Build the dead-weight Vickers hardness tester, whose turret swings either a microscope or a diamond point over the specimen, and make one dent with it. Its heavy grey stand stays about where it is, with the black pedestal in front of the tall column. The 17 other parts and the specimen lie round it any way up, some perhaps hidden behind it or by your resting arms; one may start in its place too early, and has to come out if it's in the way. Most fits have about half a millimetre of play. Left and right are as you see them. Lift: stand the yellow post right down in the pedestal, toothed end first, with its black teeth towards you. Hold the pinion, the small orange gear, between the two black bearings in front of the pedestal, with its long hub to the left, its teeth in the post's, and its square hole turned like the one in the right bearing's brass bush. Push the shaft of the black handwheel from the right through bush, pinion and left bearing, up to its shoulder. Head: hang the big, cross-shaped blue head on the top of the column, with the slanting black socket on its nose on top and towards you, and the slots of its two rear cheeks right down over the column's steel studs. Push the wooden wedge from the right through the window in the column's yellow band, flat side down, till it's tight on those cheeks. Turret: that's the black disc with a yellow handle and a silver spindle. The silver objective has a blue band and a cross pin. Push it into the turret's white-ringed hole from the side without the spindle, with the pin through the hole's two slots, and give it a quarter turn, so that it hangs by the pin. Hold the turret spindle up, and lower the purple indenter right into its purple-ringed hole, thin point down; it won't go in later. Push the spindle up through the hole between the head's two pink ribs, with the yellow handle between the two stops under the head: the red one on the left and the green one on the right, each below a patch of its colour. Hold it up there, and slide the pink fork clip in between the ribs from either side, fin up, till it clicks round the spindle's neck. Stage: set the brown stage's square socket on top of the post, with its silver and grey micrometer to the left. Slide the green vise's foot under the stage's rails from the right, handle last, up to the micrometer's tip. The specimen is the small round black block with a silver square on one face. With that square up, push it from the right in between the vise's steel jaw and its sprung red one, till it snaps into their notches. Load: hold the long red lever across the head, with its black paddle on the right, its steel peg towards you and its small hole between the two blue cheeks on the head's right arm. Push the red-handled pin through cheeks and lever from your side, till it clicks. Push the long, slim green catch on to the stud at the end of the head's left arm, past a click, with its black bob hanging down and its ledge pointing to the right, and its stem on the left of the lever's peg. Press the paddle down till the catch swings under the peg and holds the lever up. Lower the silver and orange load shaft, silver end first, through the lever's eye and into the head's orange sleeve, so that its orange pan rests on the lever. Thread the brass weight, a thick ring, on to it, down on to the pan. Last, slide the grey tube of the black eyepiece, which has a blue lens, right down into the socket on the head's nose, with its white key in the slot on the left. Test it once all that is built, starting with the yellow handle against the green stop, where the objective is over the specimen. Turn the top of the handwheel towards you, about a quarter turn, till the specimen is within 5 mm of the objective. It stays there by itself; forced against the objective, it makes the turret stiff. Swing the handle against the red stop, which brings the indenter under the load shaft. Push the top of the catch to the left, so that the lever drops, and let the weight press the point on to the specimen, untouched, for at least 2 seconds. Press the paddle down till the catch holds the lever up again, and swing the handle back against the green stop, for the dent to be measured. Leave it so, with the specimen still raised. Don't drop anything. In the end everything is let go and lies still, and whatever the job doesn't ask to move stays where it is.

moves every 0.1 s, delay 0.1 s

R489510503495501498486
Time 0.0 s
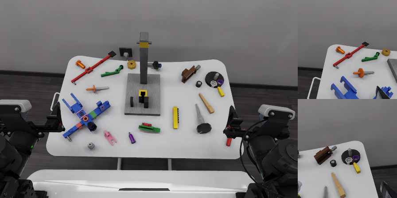C562 R573628312501526597599514496088 L424626315504522597600491498088

R478520506491501496486
R477520508491504496492
R479516506493505497486
R476514504494505498487
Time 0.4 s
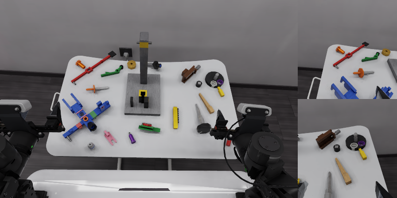C562 R564637313501540592600506496071 L424626315504522597600491498088

R475512503495504499492
R473513502495503500485
R471514501495503500486
R472514501495502501492
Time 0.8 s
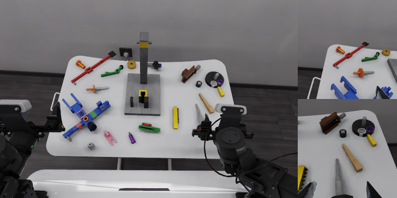C562 R552646313505551586600500495048 L424626315504522597600491498088

R473516500495502501486
R472518498494501502486
R473519497494501501492
R474520496494501501500
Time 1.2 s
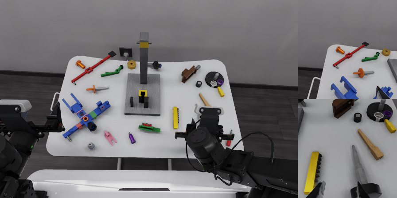C562 R541653312504559580600499496034 L424626315504522597600491498088

R477522495493501501500
R480520494494501501500
R486514495495501501500
R490513498496501501500
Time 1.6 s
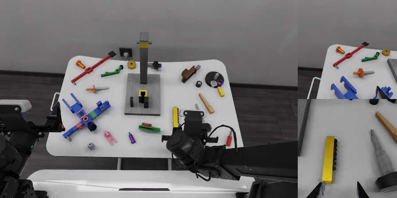C562 R532661310503566575600499496034 L424626315504522597600491498088

R492513501496501500500
R492513502497500501500
R493509502
R495507501499500501500
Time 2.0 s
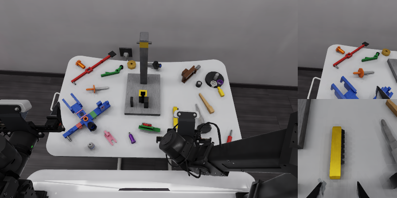C562 R530665310503569573600499496034 L424626315504522597600491498088

R495506502
R496506502498500501500
R496506501
R496506501498500500500
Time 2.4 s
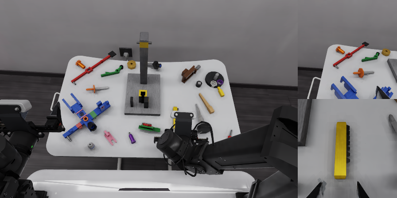C562 R528668310502570571600500497034 L424626315504522597600491498088

R498504501
hold
hold
hold
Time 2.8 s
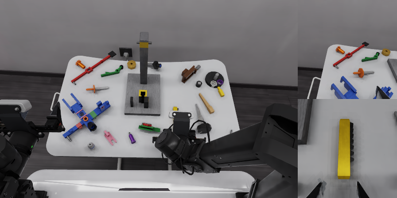C562 R527669310502571570600500497034 L424626315504522597600491498088

hold
R502507507
R504514514500502499500
R502514515
R499510513
R498506508
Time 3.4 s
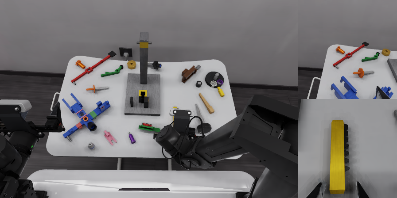C562 R528674315505572570600499494034 L424626315504522597600491498088

R498503505
R499501502501499500495
R499500501501499500495
hold
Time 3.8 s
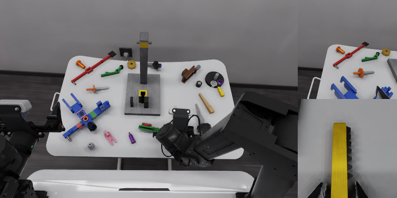C562 R528675316504571570600500494030 L424626315504522597600491498088

hold
hold
hold
R501500500500500500470
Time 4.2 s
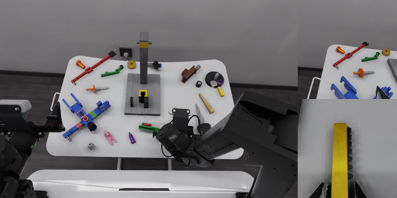C562 R528675316504571570600500495030 L424626315504522597600491498088

R500500500500500500470
R500500500500500500483
R500500500500500500485
R500500500500500500485
R500500500500500500485
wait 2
R500488499
R500477498
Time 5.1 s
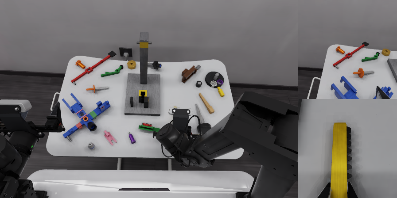C562 R528674316504571570600500495016 L424626315504522597600491498088

R500470498
R501471497
R502482498
R503493499
